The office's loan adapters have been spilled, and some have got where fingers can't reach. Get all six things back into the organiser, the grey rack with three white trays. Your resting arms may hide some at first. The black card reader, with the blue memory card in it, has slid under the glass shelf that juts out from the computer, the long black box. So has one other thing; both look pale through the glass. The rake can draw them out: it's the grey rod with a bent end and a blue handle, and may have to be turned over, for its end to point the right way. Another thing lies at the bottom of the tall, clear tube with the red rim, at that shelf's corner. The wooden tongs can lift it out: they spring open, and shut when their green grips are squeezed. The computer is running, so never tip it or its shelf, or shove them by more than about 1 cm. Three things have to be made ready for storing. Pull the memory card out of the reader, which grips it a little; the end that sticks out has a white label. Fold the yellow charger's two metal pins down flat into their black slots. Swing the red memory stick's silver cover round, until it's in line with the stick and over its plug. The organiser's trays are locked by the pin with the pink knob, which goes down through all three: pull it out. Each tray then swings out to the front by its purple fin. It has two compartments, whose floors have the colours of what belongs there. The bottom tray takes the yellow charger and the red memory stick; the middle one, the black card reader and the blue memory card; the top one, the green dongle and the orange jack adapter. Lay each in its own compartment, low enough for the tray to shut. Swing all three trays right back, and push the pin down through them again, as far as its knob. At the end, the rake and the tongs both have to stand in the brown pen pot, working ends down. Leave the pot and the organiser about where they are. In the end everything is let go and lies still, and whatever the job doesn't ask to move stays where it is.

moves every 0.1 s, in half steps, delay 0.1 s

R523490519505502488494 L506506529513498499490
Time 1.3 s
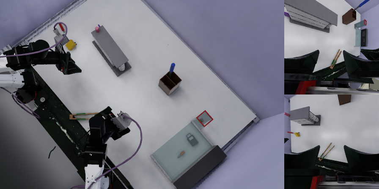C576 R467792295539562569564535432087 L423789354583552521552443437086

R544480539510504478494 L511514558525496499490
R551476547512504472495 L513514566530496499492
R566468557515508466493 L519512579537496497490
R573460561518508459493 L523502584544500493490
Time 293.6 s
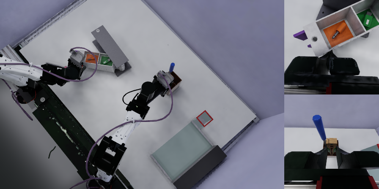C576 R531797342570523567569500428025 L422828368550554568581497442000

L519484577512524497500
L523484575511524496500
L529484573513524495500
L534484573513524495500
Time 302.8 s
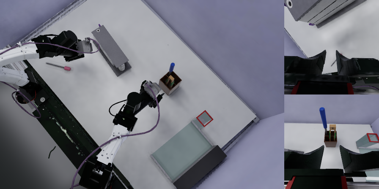C576 R517792328570526567569500428055 L415814377541587527519521404035

R490472494505502497500 L410550441476534570505
R491472493505502497500 L409548444476534570500
R491472493505502497500 L411548448476536570500
R491472493505502497500 L413548447475536568500
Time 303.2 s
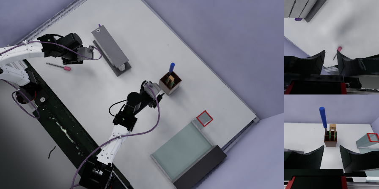C576 R517792328570526567569500428055 L409817373524595517501518402041

R491472493505502497500 L421550452477530560500
R491472493505502497500 L426548457479524552500
R491474493 L432542463484518544500
R495484496 L439536466486514539500
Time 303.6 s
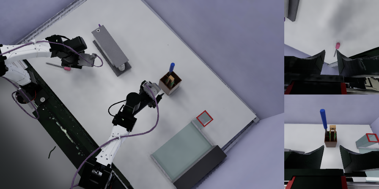C576 R516789328570524567569500427055 L406822370510599510486511402041

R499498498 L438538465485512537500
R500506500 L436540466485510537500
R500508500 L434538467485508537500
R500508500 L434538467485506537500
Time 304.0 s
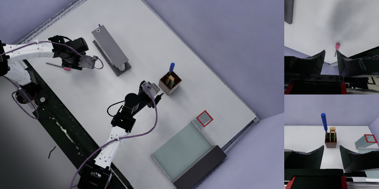C576 R516787327571522567568501427055 L406823370507599509481510402041

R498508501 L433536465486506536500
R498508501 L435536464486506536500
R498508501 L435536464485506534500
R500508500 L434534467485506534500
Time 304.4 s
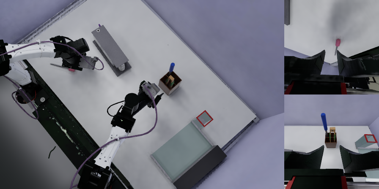C576 R516787327571522567568501427055 L406824370505600508480509402041

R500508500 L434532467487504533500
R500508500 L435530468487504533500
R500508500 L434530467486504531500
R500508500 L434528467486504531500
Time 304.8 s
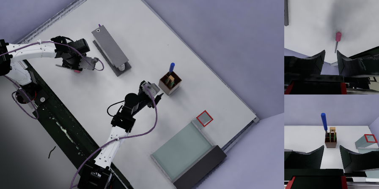C576 R516787327571522567568501427055 L406825370504600507479508403041

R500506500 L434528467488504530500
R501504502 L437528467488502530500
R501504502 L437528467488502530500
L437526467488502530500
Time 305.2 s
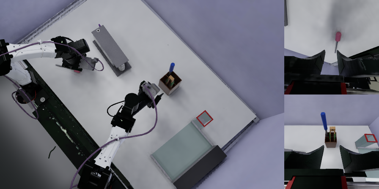C576 R516788327571523567568500427055 L405825370504600507478508403041

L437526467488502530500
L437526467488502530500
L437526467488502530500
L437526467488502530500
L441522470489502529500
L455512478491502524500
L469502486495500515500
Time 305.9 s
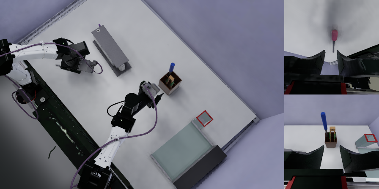C576 R516788327571523567568500427055 L401829367497600504477503403041

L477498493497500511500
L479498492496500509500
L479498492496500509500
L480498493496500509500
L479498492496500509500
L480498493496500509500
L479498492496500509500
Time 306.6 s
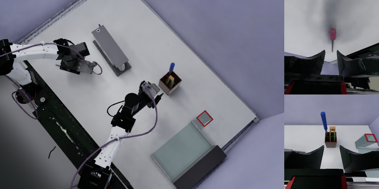C576 R516788327571523567568500427055 L401829367495600504477502403041

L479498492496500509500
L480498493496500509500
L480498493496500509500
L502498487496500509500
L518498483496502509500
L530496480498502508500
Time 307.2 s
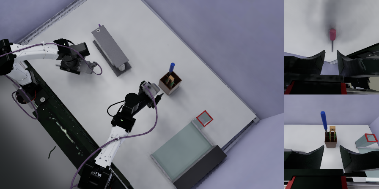C576 R516788327571523566568500427055 L401829366494600503476502403041

L527490487
L524486490
L520486491
L521488492
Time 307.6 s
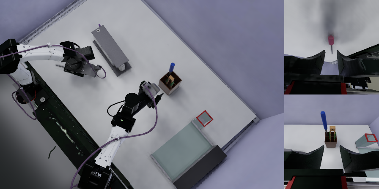C576 R516788327571523566568500427055 L406830364493600503473501404041

L517488490498496504500
L514488492
L511488491
L513488490
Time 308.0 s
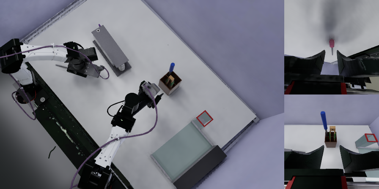C576 R516788327571523566568500427055 L410830364493600503473501404041

L510488489499498505500
L506488490
L500488493
L495488496498496504500
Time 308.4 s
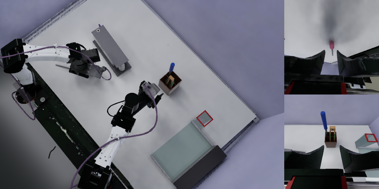C576 R516788327571523566568500427055 L412830363493600503472501404041

L494488497498494504500
L494488497498496504500
L495488496498496504500
L495488496498496504500
L494488497498496504500
L494488497498496504500
L494488497498496504500
L494488497498496504500
L494488497498496504500
L496490498
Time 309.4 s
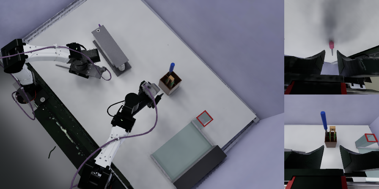C576 R516788327571523566568500427055 L412830363492600503472501404041

L498492497
L498496497
hold
hold
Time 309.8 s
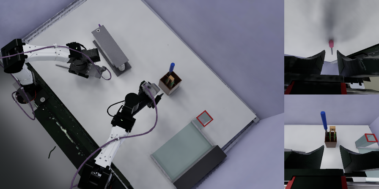C576 R516788327571523566568500427055 L411829363491600503473500404041

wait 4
L501514502
L501526502
L501530502500498500500
L500536500
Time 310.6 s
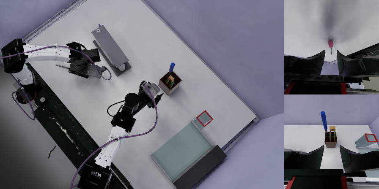C576 R516788327571523567568500427055 L411829362491600502473500404041

L497536499
L495536499
L493534500
L493532500
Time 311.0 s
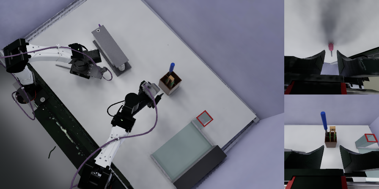C576 R516788327571523567568500427055 L412832362491600502474500404041

L495530499
L495530499
L493526500
L493522500
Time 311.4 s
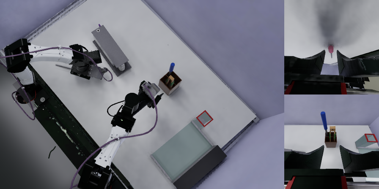C576 R516788327571523567568500427055 L412835362491600502474500403041

L493518500
L492516498
L490516499
L490514499
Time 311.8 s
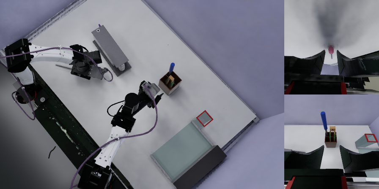C576 R516788327571523567568500427055 L412835362492600502474500403041

L489514497
L489514497
L489514497
L489514497
L490514499
L492512498
L496508500
L498506501
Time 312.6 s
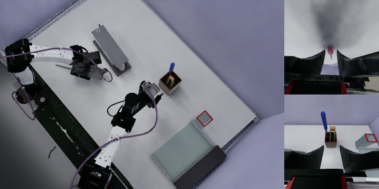C576 R516788327571523567568500427055 L411837362491600502474500403041

L498506501
L498504501
L497504499
L496504500
L496504500
L497504499
L498504501
L498504501
L498504501
L498504501
L498504501
L497504499500500500460
L497502499501500502460
L498502501500500500472
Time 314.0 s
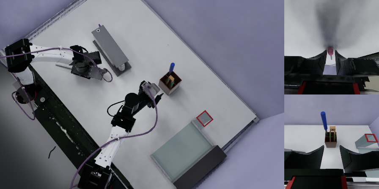C576 R516788327571523567568500427055 L411837362491600502474500403023

L498500501500500500483
L498500501500500500483
L498500501501500502482
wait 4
L498486501
L498470501
L498444501
L500416500
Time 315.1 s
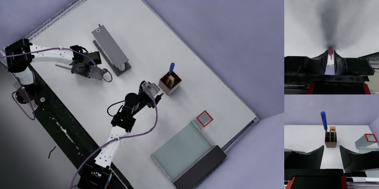C576 R516788327571523567568500427055 L411836362490599502474499403018

L504396502
L501384502
L497380506506492483490
L494382510506486471490
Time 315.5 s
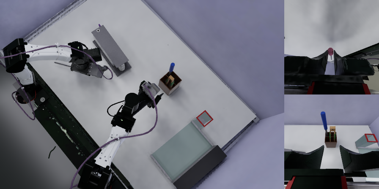C576 R516788327571523567568500427055 L413826363491600502474500403019

L495384515509480460490
L502384520509476453490
L512388521509474448490
L516390519509474448490
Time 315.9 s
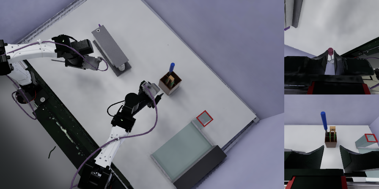C576 R516788327571523567568500427055 L412812365508600506483507402019

L517392520509474448490
L519390521512474445490
L521388525512474442490
L525386527513474439490
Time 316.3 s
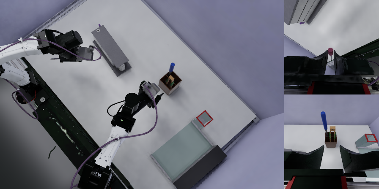C576 R516788327571523567568500427055 L412800367526596512498513401019

L534384534514474436490
L538384538514476436490
L540390541515476435490
L541392543515476435490
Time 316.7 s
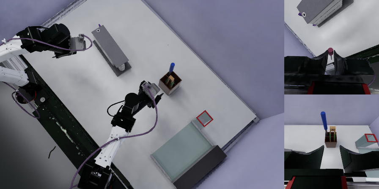C576 R516788327571523567568500427055 L414787371547586522516516403019

L541394543516476433490
L541396546518476432490
L540402548518474432490
L538410549519474433490
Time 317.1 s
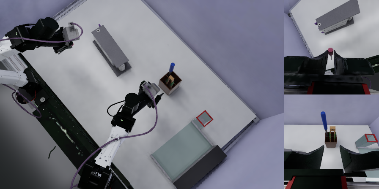C576 R516788327571523567568500427055 L417777377563571533532515407019

L540410553519474433490
L541404555519474433490
L540398560521474432490
L538394561522472431490
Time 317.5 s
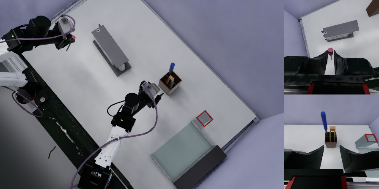C576 R516788327571523567568500427055 L421773382571557542544510411019

L536396562524472430490
L536396562525470428490
L541398566524474437490
L543398570521478446490
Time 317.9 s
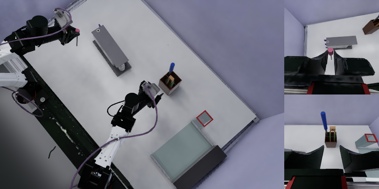C576 R516788327571523567568500427055 L426769388577538552555503416019

L552404574521484457490
L560420574519488468490
L562424570517490474490
L563416568519492473490
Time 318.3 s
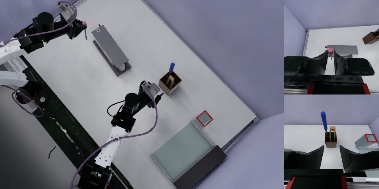C576 R516788327571523567568500427055 L436769398576531556560498420019

L541410550521492472490
L530420543519494473490
L525432539518494475490
L520442535518494475490
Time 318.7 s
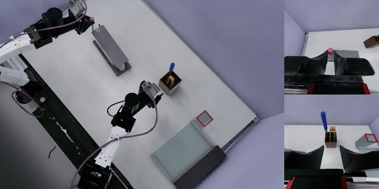C576 R516788327571523567568500427055 L441769402577529557560498420019

L516452528517494478490
L508446521517494478490
L503454517516494479490
L501464513515496482490
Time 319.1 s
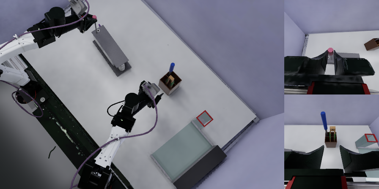C576 R516788327571523567568500427055 L443769404577526558561498420019

L499470514513496483490
L498466513513496483490
L499460514513494483490
L499458514513494483490
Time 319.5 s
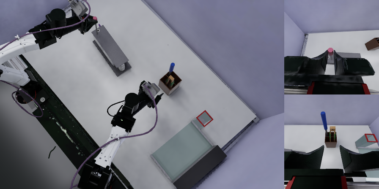C576 R516788327571523567568500427055 L443772405577526558561498421019

L499462514513494483490
L498466513513496483490
L498464513511496484490
L500456512511496484490
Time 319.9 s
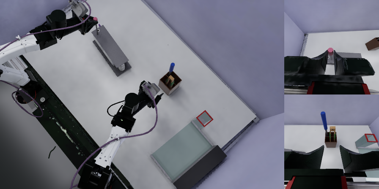C576 R516788327571523567568500427055 L443775405577526558561498421019

L499448514513494483490
L499448514513494483490
L499448514513494483490
L499450514513496483490
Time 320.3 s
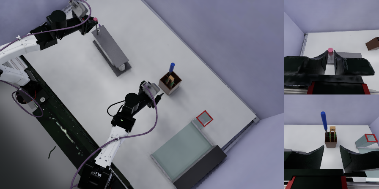C576 R516788327571523567568500427055 L444774405577525558561498421019

L498450513511496484490
L498452513511496484490
L498454513512494486490
L498454513512494486490
L498452513512494486490
L500452512512496486490
L500452512512496486490
L500452512511496484490
L500454512512496486490
L500452512512496486490
L498452513512496486490
L498452513512496486490
L498454513512496486490
L498452513512494486490
L498454513512494486490
L498452513512494486490
L500452512512496486490
L500452512512496486490
L500454512512496486490
L500454512512496486490
L500452512512496486490
L495452515512496486490
L492454518512496486490
L488452523512496486490
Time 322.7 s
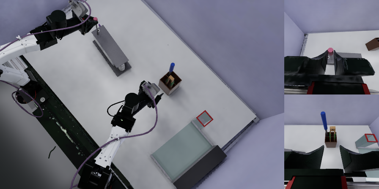C576 R516788327571523567568500427055 L443774405577525559561498421019

L486454524512496486490
L489452520512498486490
L490454518512500486490
L490452515514500485490
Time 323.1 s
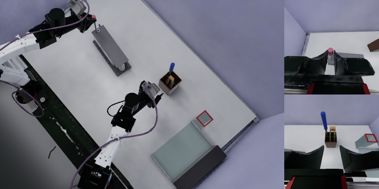C576 R516788327571523567568500427055 L441774408576525560563497422019

L490454515514500485490
L493452511514500485490
L496446509514500485490
L500448507515500486490
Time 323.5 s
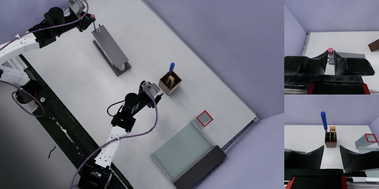C576 R516788327571523567568500427055 L440775409575525560563497423019

L500450504515500486490
L499452505515500486490
L499454505515500486490
L499458505515500486490
L499460505515500486490
L499462505515500486490
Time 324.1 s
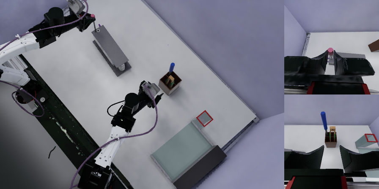C576 R516788327571523567568500427055 L440775409576524561563497422019

L498466504514500487490
L498468504512500488490
L497470502513500490490
L497474502511500491490
